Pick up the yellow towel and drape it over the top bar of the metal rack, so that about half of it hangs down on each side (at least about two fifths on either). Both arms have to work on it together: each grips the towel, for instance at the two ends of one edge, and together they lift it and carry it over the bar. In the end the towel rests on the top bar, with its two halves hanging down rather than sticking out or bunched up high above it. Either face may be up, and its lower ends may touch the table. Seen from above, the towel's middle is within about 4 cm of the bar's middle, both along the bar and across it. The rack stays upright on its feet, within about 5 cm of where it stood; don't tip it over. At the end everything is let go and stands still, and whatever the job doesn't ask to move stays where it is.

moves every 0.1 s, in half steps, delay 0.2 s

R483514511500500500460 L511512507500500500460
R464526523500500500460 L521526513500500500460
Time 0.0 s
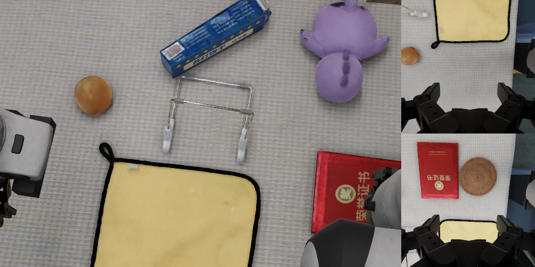C573 R558707279500600499489499401085e545620163 L437707297500600498486498401085e421619181

R442542536500500500460 L534542520500500500460
R427560543498500502464 L544558523498498500465
R419572546496502502480 L552570524496498498480
R440560534496502502489 L543558517496498498490
R442562534 L543558517496496496500
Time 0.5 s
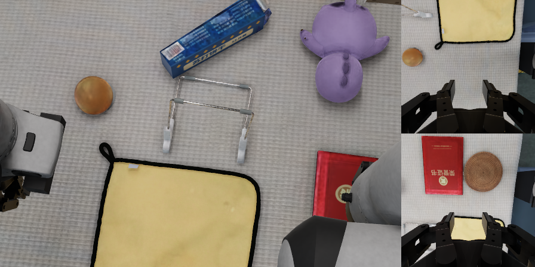C573 R551710284501600501490501401038e545618166 L439710300499600501485500401037e421618184

R440560536 L545560519496496496500
R431564543 L550564520498496496500
R442552534 L541552513498496496500
R440556536 L543558513496496496500
R439558541 L543562515496496496500
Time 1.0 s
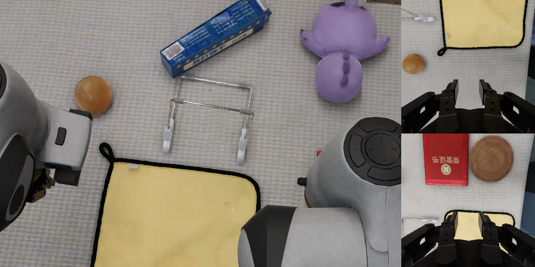C573 R542719290501600501490501401032e545615177 L445719304499600500485500401032e423615194

R431564549 L548568521498496496500
R443552538 L541556515496496496500
R441560540496502504500 L541562515496496496500
R441564542496502504500 L541564519496494496500
R435572547 L546570525498494496500
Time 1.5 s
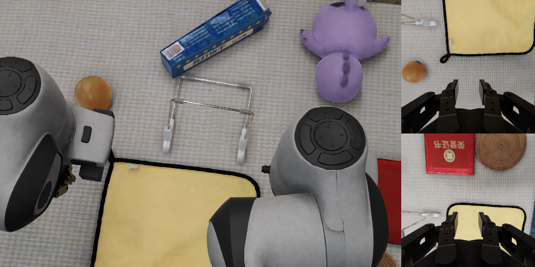C573 R533727295502600501490501400032e545612188 L450727307499600501485500401032e425613202

R448558536 L539556519496496496500
R449564538 L542562521496496496500
R451570542 L542568525496496496500
R447578548 L544576529498494498500
R459566537 L538562521496496498500
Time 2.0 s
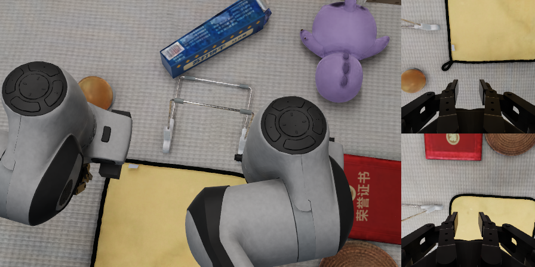C573 R524737302500600501490501401032e544612203 L455738311499600501486501401032e428612214

R461574539 L536570523
R465580541 L532576528
R465584543 L530580530498496500500
R468572534 L526570524
R474570530 L520568523
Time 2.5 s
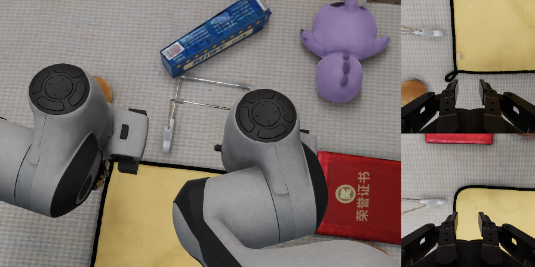C573 R518748308499600500489500401032e544614217 L460749315500600500487500401032e431613227

R480562528 L516560521
R486556525 L513554519
R489550521 L511550517
R491544519 L509544515
R493540517 L507538514
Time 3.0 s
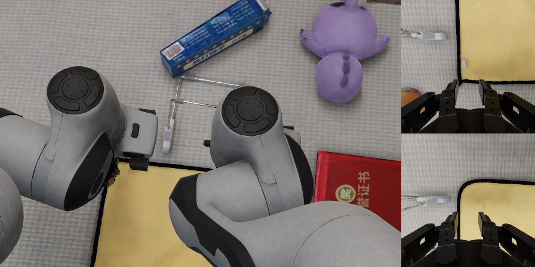C573 R514758312499600500489499401032e543618230 L463759318501600500488500401032e433616239

R495536516 L507534512
R495534514 L505530512
R495534514 L505530510
R495534514 L503530510
R495528512 L503526510
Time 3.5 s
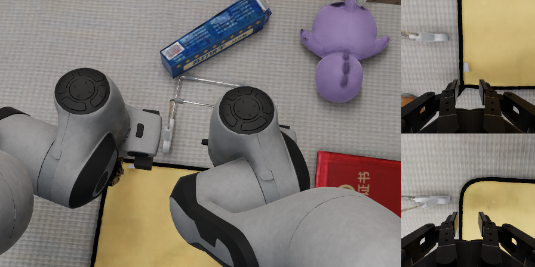C573 R513763313499600499489499401032e543620235 L464763319501600499488500401032e434618245

R497522510 L503520508
R497518508 L501516508
R499514508 L500514506
R498514506 L500512506
R498514506 L500512504
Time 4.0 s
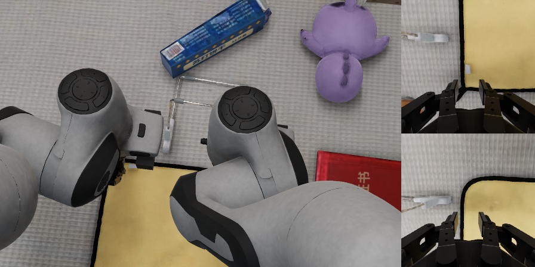C573 R513765314499600499489499401032e543622237 L464765320501600499488499401032e435619247

R498514506 L500512504
R496512504 L502510502
R498506504 L502506502
hold
hold
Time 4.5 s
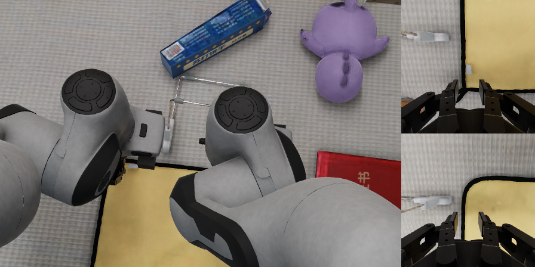C573 R513767315500600499489499401032e543623238 L464767320500600499488499401032e435619248

R502496500 L498496500
R502496498 L498496498
R502496496 L498496498
R502496496 L498496498
R502496496 L498496498
R502496496 L498496498
R502496496 L498496498
R502496496 L498496498
R502508496 L500506498
R500516496 L502516496
R500522496 L502522496
R500524496 L502522496
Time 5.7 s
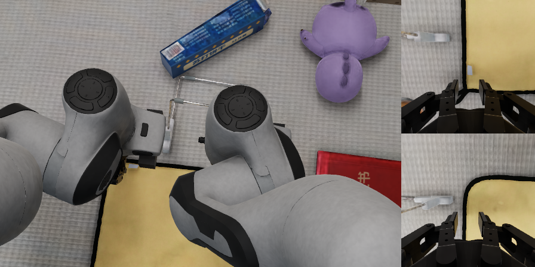C573 R513767315500600499489499401032e543623239 L464767320500600499488499401032e436620249

R498528496 L502528496
R498530498 L502530496
R498532498 L502532496
R498534498 L502532496
R498532500 L502530496
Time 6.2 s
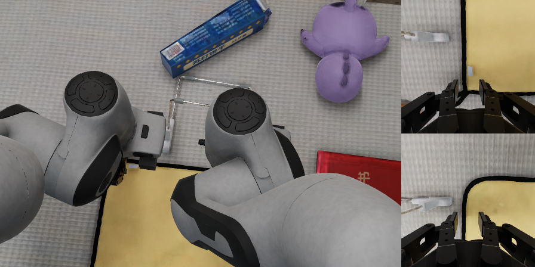C573 R513769315500600499489499401032e543624240 L464769321500600500488500401032e436620250

R496526500 L504524498
R496518500 L504518498
R496514502 L504512500
R496510502 L504510500
R498510502 L504510500
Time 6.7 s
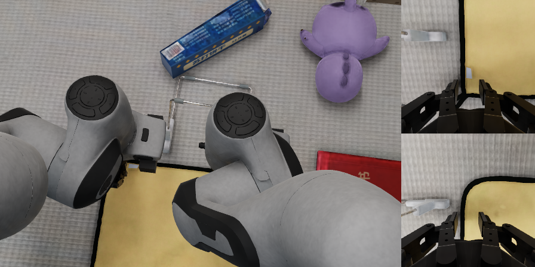C573 R513772315500600499489499401032e542625243 L464772320500600499488499401032e436622253

R498510502 L504510500
R498510502 L502510500
R498506502 L502508500
R498502502 L500506500
hold
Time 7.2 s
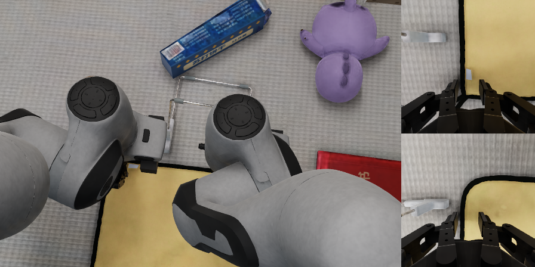C573 R513773315500600499489499401032e542626243 L465773320500600500488499401032e437622253

R498498504
R500498504
L500498504
hold
hold
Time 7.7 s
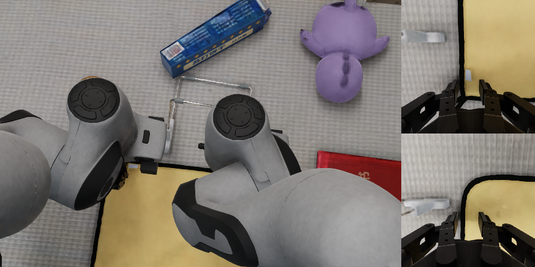C573 R512774315500600500489500401032e542626244 L464774320500600499488499401032e437622254

hold
hold
hold
R500500498500500500468 L500500498500500500468
R500500500500500500468 L500500498500500500468
R500500500500500500469 L500500498500500500469
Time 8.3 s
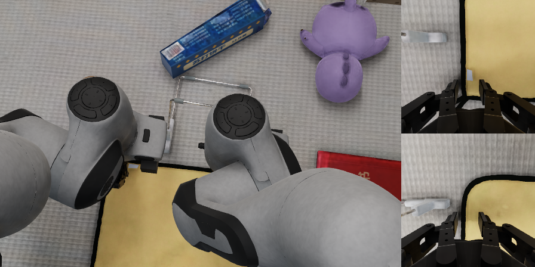C573 R513774315500600500489500401032e542626244 L465773320500600500488500401032e437622254

R500500500500500500485 L500500498500500500485
R500500500500500500490 L500500498500500500491
R500500500500500500490 L500500498500500500491
R500498500500500500490 L500500498500500500491
hold
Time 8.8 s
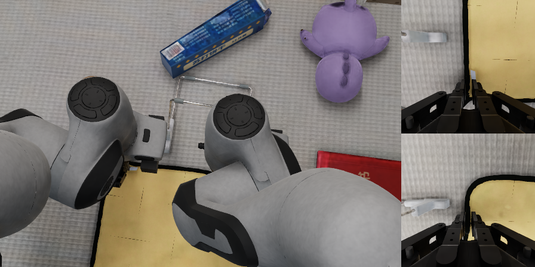C573 R512774315500600500489500401010e542625243 L465773320500600500489500401010e437622253

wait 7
R502482494 L498484494
R501466490 L497468490
R503434482 L499434484
R504400474 L498402476
R510370465500504500490 L500368470500502500491
R515352457 L501348464
R520344450 L507340459500504496491
R524344446502502502490 L511340457500506496491
R526346446502504502490 L513346459500508494491
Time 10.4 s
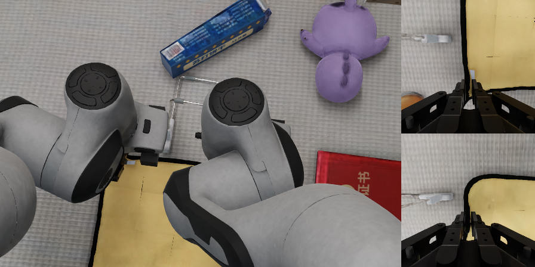C573 R512761315501600499487499401010e542620234 L465761320498600500489499401009e435617243

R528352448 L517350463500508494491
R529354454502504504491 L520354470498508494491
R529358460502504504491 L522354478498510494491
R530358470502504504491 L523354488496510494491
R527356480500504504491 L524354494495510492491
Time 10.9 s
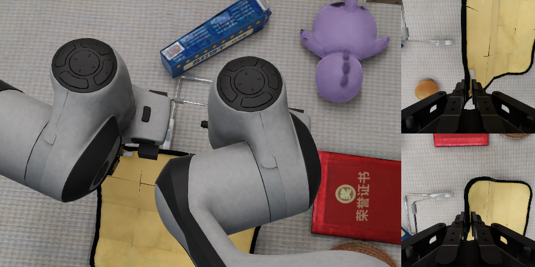C573 R515730310502600499484500401009e543613209 L467731316497600502486501401009e430612219

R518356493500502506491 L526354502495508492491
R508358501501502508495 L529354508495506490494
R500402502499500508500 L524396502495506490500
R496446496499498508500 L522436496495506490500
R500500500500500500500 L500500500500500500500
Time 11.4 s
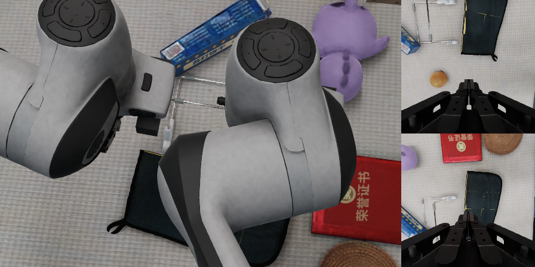C573 R520704309504600501480502402002e544612195 L469705318495600502484501401001e427612210

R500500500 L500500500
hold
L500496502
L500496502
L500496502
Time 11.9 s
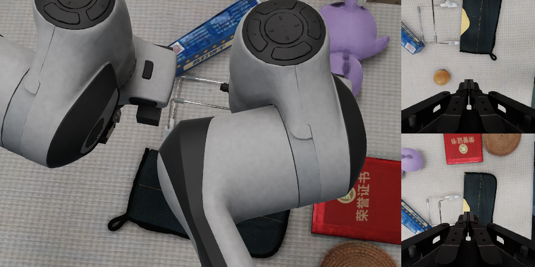C573 R520699310504600502480502402002e545612194 L469701319495600502484501401001e427612209

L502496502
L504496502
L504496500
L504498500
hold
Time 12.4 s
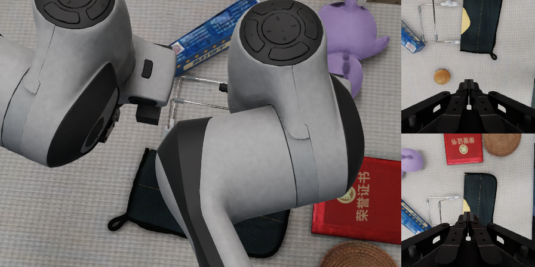C573 R520699310504600502480502402002e544612194 L469701319495600503484502401001e428612209

hold
hold
R501520486500500502530 L503520488500502498531
R502542472500500502530 L506540475500502498531
R505566458500502502530 L509564463500502498530
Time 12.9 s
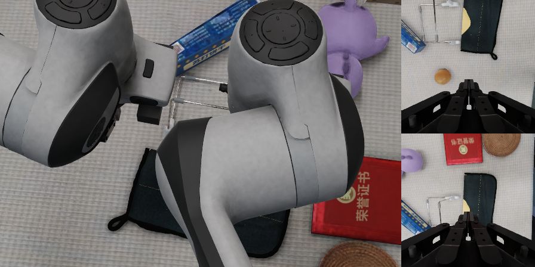C573 R521699310504600501480502402002e544612194 L469701320495600503484502401002e428612209

R506584447502502504517 L511582455500504496517
R506592439504502504505 L512590449500504496505
R504564450504502504500 L511566459
R506560447506502504500 L513564457500500494500
R504558446506502504500 L517566457501500492500
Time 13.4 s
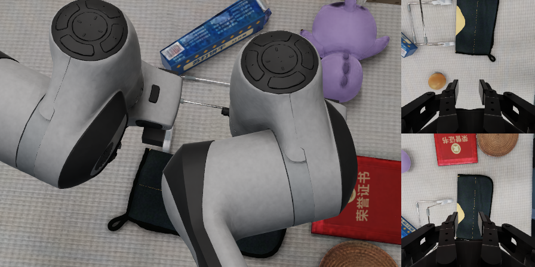C573 R522712305504600498479499402032e544612194 L470711315494600502481501402032e428612209

R504568442508502503500 L519576453501502492500
R502552450508502503500 L517560459502500494500
R502558448508502503500 L517566457500502494500
R502562448506504504500 L517570459499500492500
R504574444506504504500 L519582455499502492500
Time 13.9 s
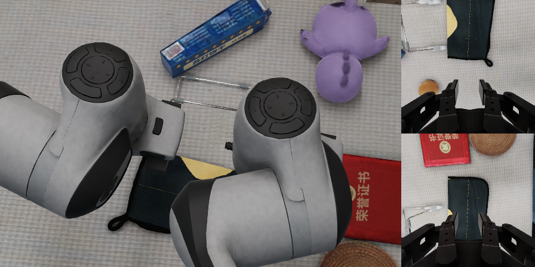C573 R523724298504600498478499402032e544612193 L470723310494600502479501402032e429612209

R503556454506502504500 L515568463500500494500
R501562456506504504500 L515574463498502494500
R499566458506504504500 L517578465500502494500
R497580456506504504500 L519588461499502492500
R495564464504504504500 L518570467498500494500
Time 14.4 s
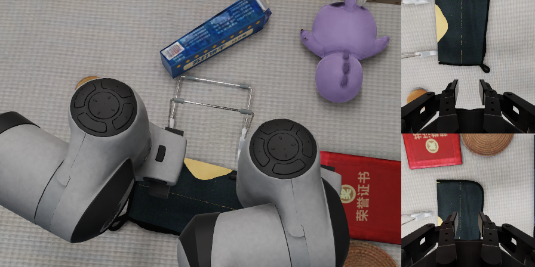C573 R524735291503600498477499403032e543612193 L471734304495600502478501403032e429612211

R493574464504504504500 L515576465498500494500
R494582468502506504500 L514580469498500494500
R492590471502506506500 L514584469500502494500
R492576473500506504500 L512572471
R492570478500508504500 L510568473
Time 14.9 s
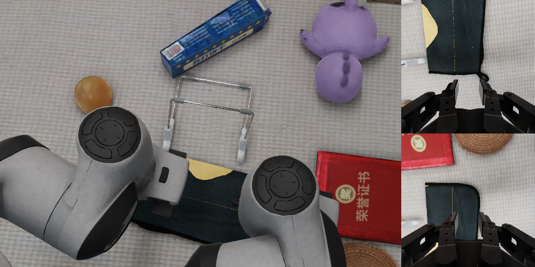C573 R525747286503600500477500403032e543612196 L473747301497600502475501403032e432612218

R491560485502508504500 L511558479500500496500
R491554489502506504500 L509552481
R495550486502506502500 L507546483500502498500
R497544488502506502500 L505542484
R499538490502506500500 L503536486
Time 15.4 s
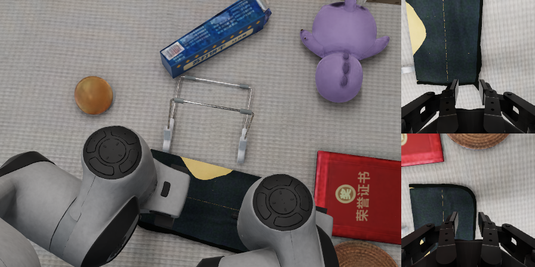C573 R525758283501600499476499403032e543612205 L474758298499600500475500403032e434613227

R499532490 L501530488
R501530492 L499528488
R501528492 L499526488
R503528492 L499526488502502500500
R503524492 L497522490
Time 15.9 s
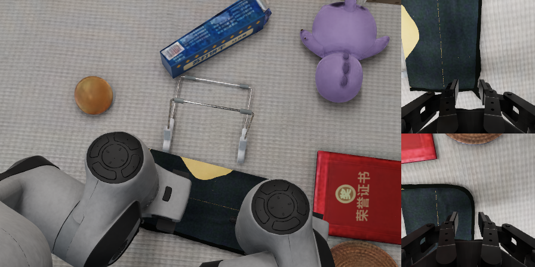C573 R524763282500600498474498403032e543613212 L474763297500600499474499403032e436614232

R503518492 L497516490
R504512494 L497512492
R504510494 L495508492
R502508494 L495508492
R502508494 L495508492
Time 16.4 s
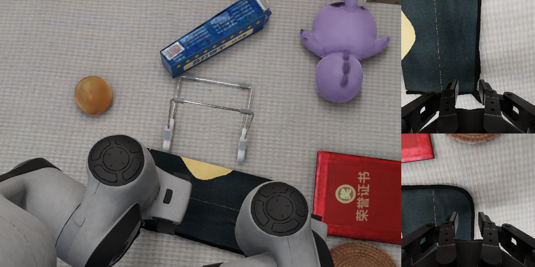C573 R524766282500600498474498403032e543614214 L475765296500600499474499403032e436615234

R502508494 L495506492
R502506494 L498506494
R502502498
hold
hold
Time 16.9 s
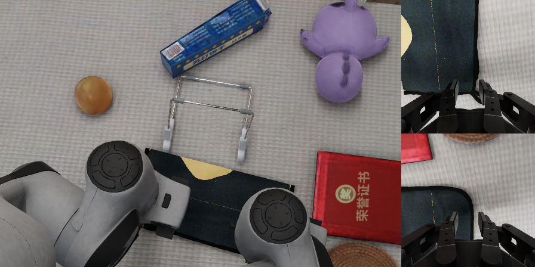C573 R524766281501600499473500404032e543614215 L474766296500600500473500404032e436615234

hold
hold
hold
R500508502 L500508502
R500516502 L500516502
R500522502 L500522500
